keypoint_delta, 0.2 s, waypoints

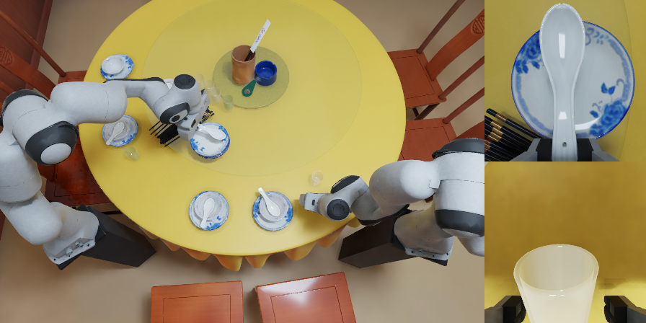R 315 1231 335, 8 94 34, -98 1 19, 62. L -197 1110 630, 1 100 -1, -38 -1 -92, 17. Camera 1264, -1 92 39, 100 1 0

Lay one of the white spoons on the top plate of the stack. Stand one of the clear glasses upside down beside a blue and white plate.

R510490505489507480497506477 L506512497503500516494499488
